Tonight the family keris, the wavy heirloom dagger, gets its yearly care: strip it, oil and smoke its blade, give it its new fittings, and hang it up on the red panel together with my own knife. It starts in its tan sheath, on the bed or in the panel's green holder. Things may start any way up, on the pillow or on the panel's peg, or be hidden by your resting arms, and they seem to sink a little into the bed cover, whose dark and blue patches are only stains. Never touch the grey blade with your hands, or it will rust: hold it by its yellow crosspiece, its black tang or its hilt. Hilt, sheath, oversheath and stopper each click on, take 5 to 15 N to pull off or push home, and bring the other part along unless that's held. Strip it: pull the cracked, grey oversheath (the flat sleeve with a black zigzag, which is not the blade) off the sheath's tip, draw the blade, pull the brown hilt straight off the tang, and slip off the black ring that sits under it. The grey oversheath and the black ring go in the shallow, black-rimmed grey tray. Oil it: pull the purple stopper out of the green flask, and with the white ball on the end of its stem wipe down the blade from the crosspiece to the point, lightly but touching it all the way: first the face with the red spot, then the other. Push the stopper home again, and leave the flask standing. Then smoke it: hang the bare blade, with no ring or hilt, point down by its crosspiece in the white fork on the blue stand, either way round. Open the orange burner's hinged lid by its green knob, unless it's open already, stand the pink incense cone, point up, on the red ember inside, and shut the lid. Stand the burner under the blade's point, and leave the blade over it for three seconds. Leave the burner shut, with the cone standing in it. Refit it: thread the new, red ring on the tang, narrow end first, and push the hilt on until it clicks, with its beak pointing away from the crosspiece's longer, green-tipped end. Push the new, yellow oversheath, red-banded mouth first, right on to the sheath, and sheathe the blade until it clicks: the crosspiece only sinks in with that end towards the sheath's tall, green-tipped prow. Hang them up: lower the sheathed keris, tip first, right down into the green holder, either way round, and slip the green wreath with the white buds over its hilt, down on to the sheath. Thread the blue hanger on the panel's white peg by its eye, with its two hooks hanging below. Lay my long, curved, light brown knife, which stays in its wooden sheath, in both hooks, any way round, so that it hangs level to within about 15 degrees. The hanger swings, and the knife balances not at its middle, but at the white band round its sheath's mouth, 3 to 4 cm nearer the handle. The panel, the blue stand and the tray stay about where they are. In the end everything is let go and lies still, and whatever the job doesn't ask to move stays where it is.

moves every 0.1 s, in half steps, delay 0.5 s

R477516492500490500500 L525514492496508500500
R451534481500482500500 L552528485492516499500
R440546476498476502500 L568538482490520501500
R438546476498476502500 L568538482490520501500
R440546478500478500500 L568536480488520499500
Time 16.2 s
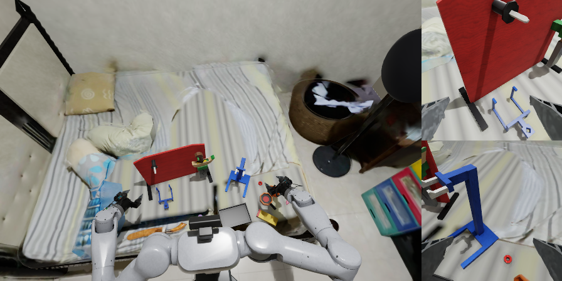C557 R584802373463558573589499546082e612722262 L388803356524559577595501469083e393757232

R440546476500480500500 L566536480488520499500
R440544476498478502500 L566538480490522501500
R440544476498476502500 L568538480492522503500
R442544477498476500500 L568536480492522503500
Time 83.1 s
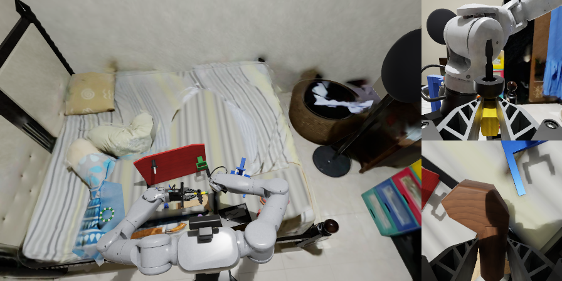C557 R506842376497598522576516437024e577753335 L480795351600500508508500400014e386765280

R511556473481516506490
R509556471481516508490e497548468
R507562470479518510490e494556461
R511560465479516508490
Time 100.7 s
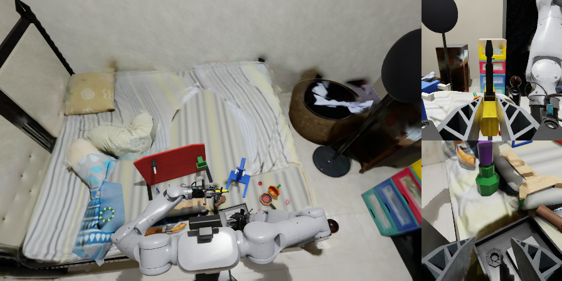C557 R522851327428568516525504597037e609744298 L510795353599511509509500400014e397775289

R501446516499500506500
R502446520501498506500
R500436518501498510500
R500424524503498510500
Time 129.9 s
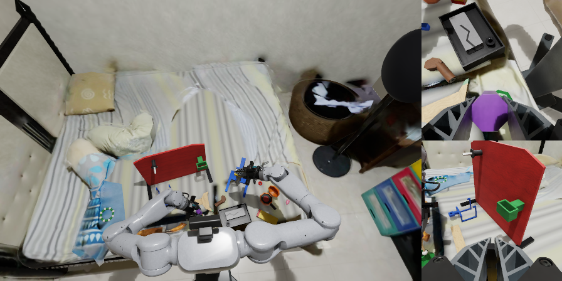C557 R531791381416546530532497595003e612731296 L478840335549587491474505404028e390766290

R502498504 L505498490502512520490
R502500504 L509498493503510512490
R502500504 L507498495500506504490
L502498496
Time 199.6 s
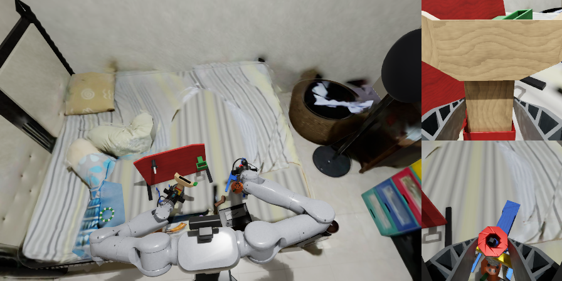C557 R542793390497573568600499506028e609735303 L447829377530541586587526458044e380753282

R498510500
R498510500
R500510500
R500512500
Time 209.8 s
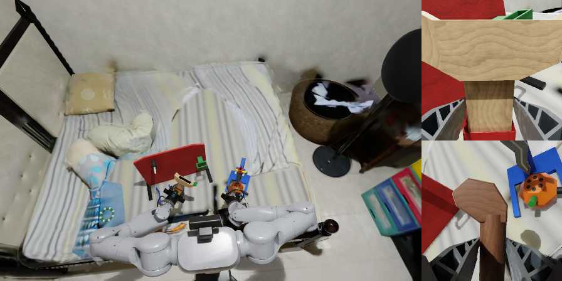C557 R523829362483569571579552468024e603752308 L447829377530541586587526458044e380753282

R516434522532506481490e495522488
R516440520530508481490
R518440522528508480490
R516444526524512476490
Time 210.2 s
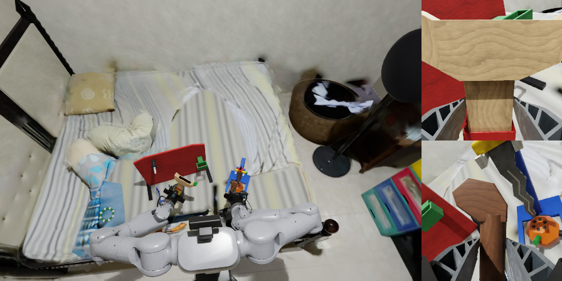C557 R528815366493550586585548479024e604751305 L447829377529541586587526458044e380753282

R516446526521516470490e483558468
R510450527519516470490e477580440
R518464520515518473490
R518466520515518473490
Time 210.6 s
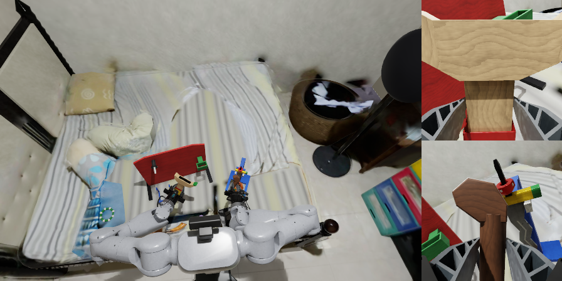C557 R532801371503530595591540485024e603756303 L447829377529541586587526458044e380753282

R516462524515518471490e461562462
R514468525517520471490e457558470
R512472523517518471490
R512486527510512483490
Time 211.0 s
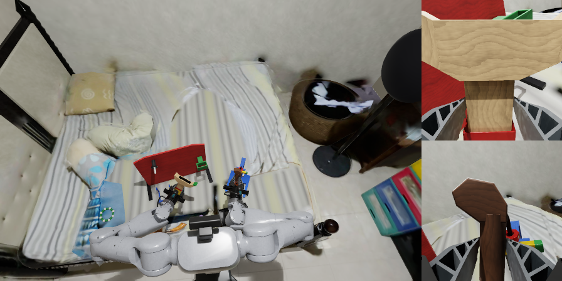C557 R536787378520509598596519479024e597767297 L447829377529541586587526458044e380753282

R511490529505504494490e483518486
R511492529e486518479
R512500519500504500490
R509502515
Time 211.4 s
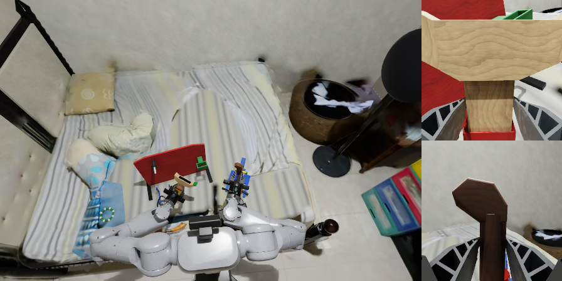C557 R538780382531494595595503469024e592776292 L447829377529541586587526458044e380753282

R505498512
R505496512500500498490e484518474
R505496512e479524466
R507508507
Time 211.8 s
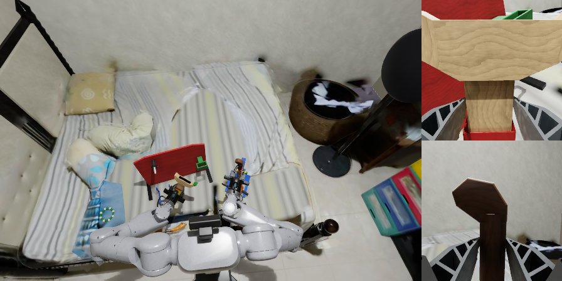C557 R540778387533491594594501467024e589779291 L447829377529541586587526458044e380753282

R505504507500502498490
R505500509
R501500506e486514483
R502500502e486514481
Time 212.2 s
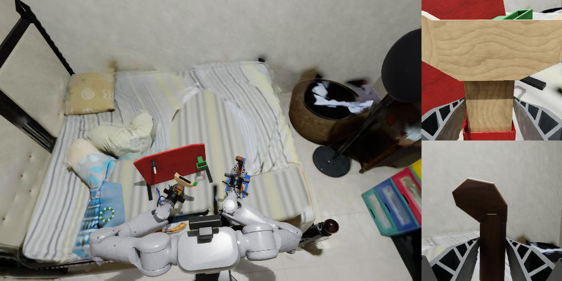C557 R541777390533490594594501467024e587781289 L447829377529541586587526458044e380753282

R502506498
hold
hold
hold
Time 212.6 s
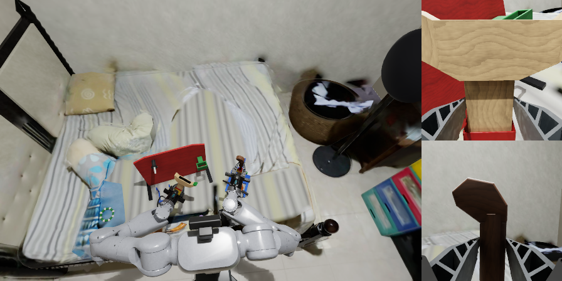C557 R541777391533489594594500467024e586783287 L447829377529541586587526458044e380753282

R500508498
R502516496498500498490
R502526498
R500528498e484512476
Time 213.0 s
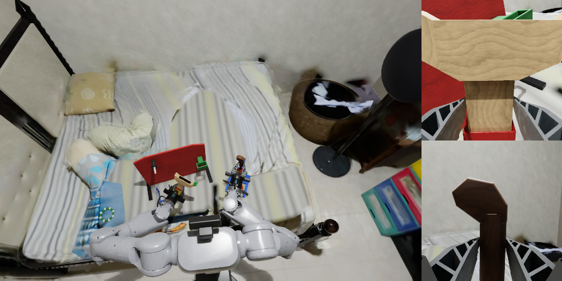C557 R542777391533490594594500466024e584784285 L447829377529541586587526458044e380753282

R500532500e480516472
R502538498
R500536498
R500532498
R498522498
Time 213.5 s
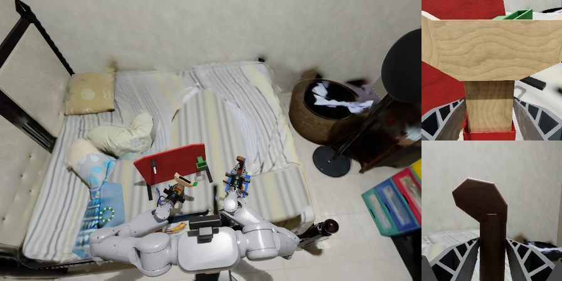C557 R542780391533489594594499467024e584785283 L447829377529541586587526458044e380753282

R498520500e487508485
R498524498e486510483
R500528498
R500522498
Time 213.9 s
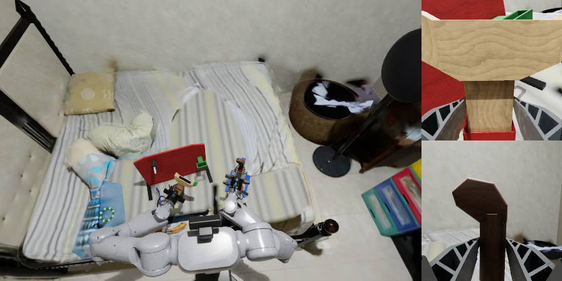C557 R542786391533490594594499466024e581787280 L447829377529541586587526458044e380753282

R500516498
R498514498
R498518498
R498522498
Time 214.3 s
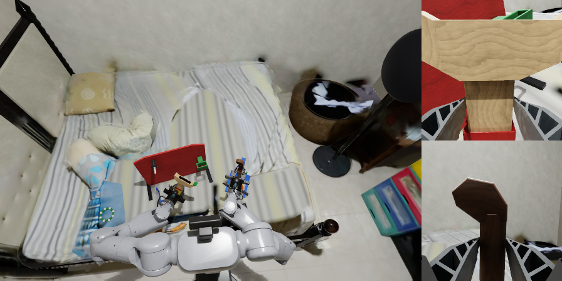C557 R542789391533489594594499466024e579788279 L447829377529541586587526458044e380753282

R498524498e489506487
R500524498e491506487
R500524496
R500524496
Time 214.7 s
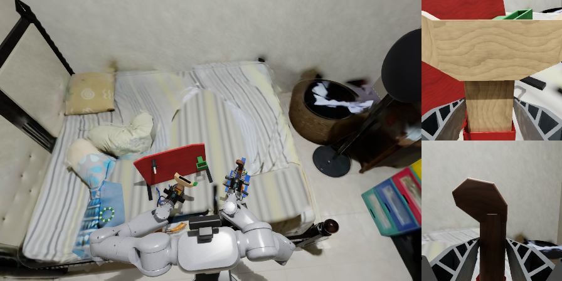C557 R542790391533489594594500466024e579788278 L447829377529541586587526458044e380753282

R500522496
R500522496
R500524496
R500524496
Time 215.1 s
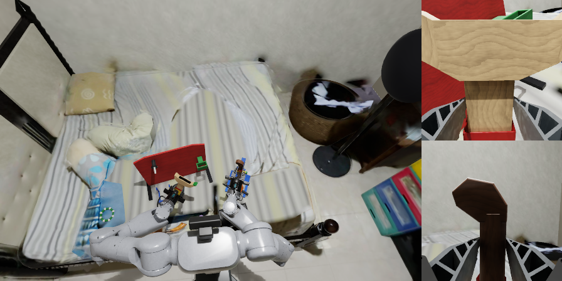C557 R542790391533487593594500466024e578789278 L447829377529541586587526458044e381754282

R500522498
R500514498496500500490 L530498503498500500490
R500506500498500500490 L560498504496498500490
R500502500500500500490 L576492503
R500502500500500500523 L548492502
R500502500500500500523 L518494504
R500504500500500500520 L504496502
L504496502
L504498502
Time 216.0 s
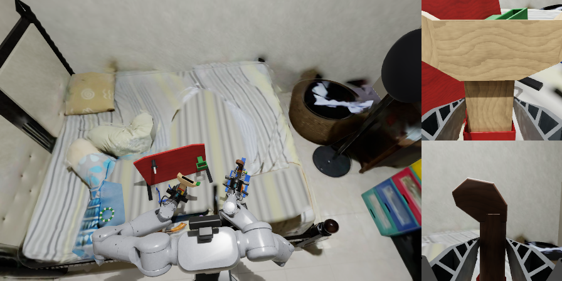C557 R542790391533487593594500466024e578789277 L455830377528543586587525458044e382756284

L502498502
L502498502
R498500502492486501500 L502498502
R497500506486472503500 L502498502
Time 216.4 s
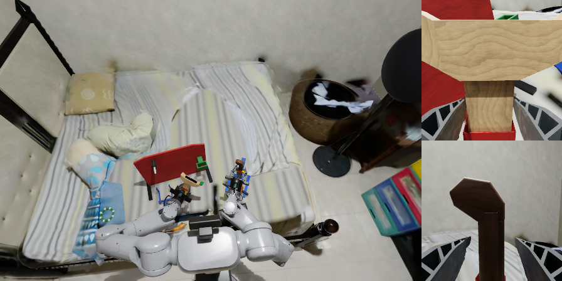C557 R542790391533488593594500466046e579788277 L456829377529543585587525458044e383758285

R504492504484466501500 L502498502
R504494504484466499500 L502498502
R504494504486464499500 L502498502
R502496504486464499500
R502494502486464495500
R500494502489464493500
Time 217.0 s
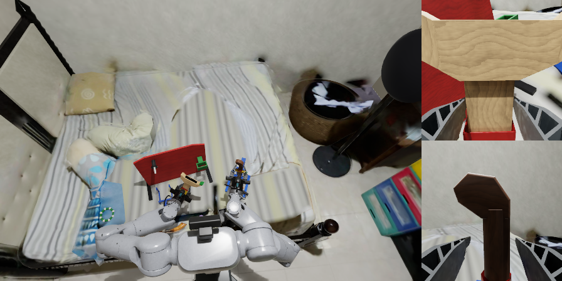C557 R541791393518497598598501482046e586782277 L456829377529543585587525458044e383758285

R502496502489464493500
R500500502487464493500
R500500504489464491500
R502502504489464493500
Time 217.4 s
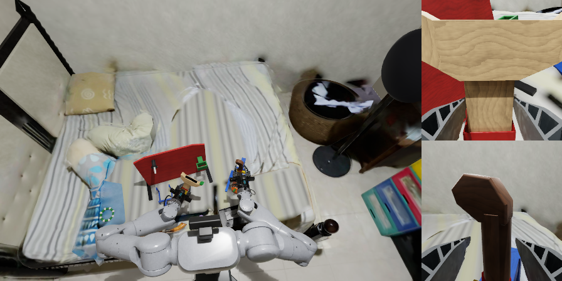C557 R540791394489509599599501511046e602765278 L457829377529543586587525458044e383758285

R506500505493480493460e516440524
R510498503499496494460e507470513
R502500500500500498467
R498500500500500500477
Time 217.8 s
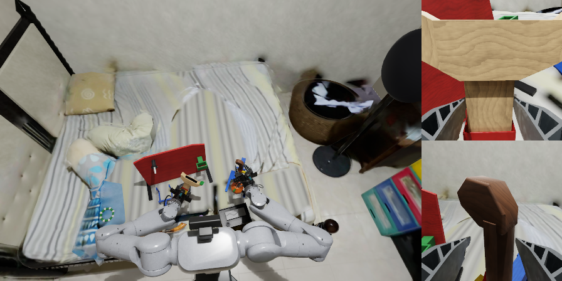C557 R538791394466517593594501534046e609752281 L457829377529543586587525458044e383758285

R498498500500498500477
R498498500500498500477
R502478500500504500490
R504460500500508500490
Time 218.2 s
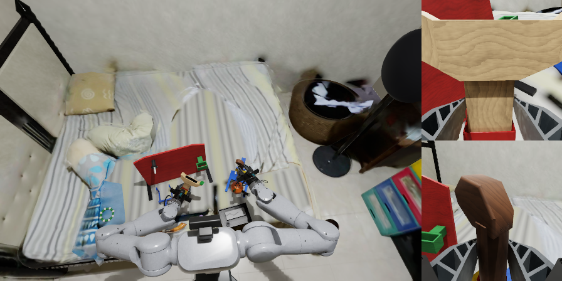C557 R539791394459521589591500542023e612743284 L457829377529543586587525458044e383758285

R497450488502518500490
R496456478502528498490
R480476452500532500490
R473488439500534502490
